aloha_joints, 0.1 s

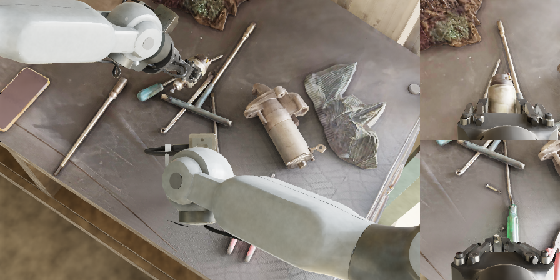R joints 28 68 -87 101 137 -21 50, 463 38 44, 30 17 -94, 50 -87 0, 13. L joints -35 -62 101 -66 -128 26 -17, 697 192 60, 49 -10 -87, -20 -98 1, 49. Camera 143 -148 956, 41 22 -88, 47 -88 0
[-0.603, -1.077, 1.771, -1.154, -2.229, 0.459, -0.304, 0.54, 0.495, 1.183, -1.510, 1.763, 2.396, -0.369, 0.873, 0.15]

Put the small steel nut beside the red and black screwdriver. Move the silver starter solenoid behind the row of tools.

[-0.595, -1.079, 1.775, -1.101, -2.222, 0.476, -0.271, 0.07, 0.503, 1.125, -1.521, 1.784, 2.387, -0.367, 0.866, 0.00]
